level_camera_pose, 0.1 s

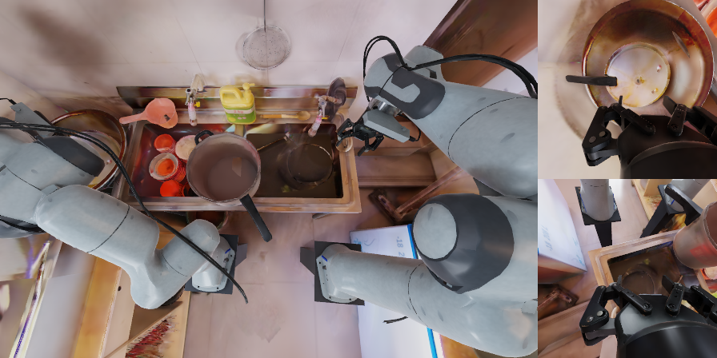R 287 676 312, -33 85 -40, -92 -19 36, 87. L -924 742 362, -25 94 22, 72 33 -61, 87. Camera 911, -2 96 28, 100 2 0
R572669328467585460408481536087 L269685340475594522572533439087

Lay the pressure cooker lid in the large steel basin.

R572669328467585460408481536088 L269685340474594522572534439088
